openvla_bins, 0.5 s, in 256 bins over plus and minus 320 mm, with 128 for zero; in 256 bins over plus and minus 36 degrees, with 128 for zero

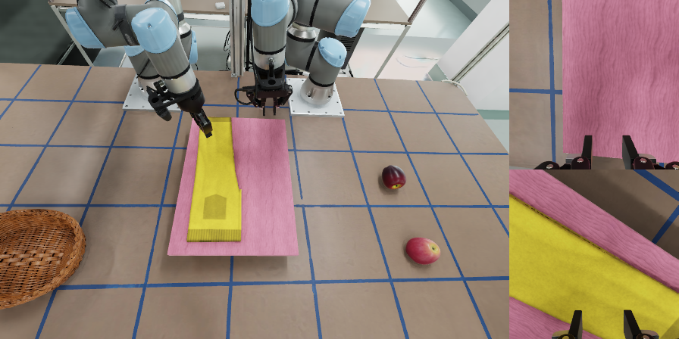R -157 -127 676, 11 49 87, -55 -69 46, 38. L 47 -190 688, 6 49 87, -100 6 3, 28. Camera 706, 6 -50 -87

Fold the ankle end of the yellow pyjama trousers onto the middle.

133 103 153 127 145 202 111 160 128 127 129 116 135 82
